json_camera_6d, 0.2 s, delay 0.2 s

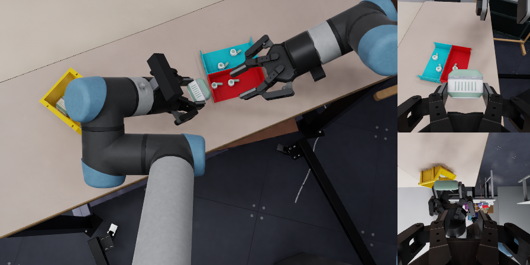R 92 -103 795, -87 40 29, 35 91 -22, 43. L -14 -88 864, 64 -11 76, 44 87 -24, 51. Camera 980, 0 -23 -97
{"right": {"position": [0.092, -0.103, 0.795], "rotation": [0.355, 0.093, 0.930, 0.349, 0.910, -0.224], "gripper": 0.043}, "left": {"position": [-0.014, -0.088, 0.864], "rotation": [0.636, -0.484, -0.601, 0.437, 0.868, -0.236], "gripper": 0.051}}

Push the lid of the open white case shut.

{"right": {"position": [0.091, -0.103, 0.795], "rotation": [0.356, 0.092, 0.930, 0.349, 0.910, -0.223], "gripper": 0.043}, "left": {"position": [-0.183, -0.100, 0.907], "rotation": [0.701, -0.699, -0.141, 0.668, 0.713, -0.214], "gripper": 0.034}}
